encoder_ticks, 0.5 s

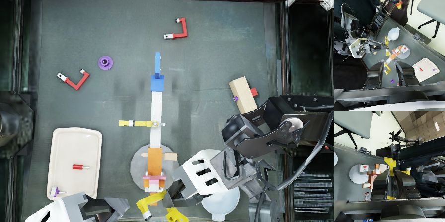R joints -2 -10 12 55 53 -131, -130 -29 327, -65 58 -49, 1 65 76, 9. L joints -24 -6 -17 14 75 28, -122 53 393, -4 -63 -78, -63 61 -47, 28. Camera -3 -2 699, 7 -5 -100, 0 -100 5
2021,1937,2189,2678,2653,561,9,1775,1981,1851,2204,2897,2362,28

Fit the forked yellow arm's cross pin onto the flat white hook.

2017,1932,2181,2685,2650,558,0,1775,1981,1851,2204,2897,2362,28
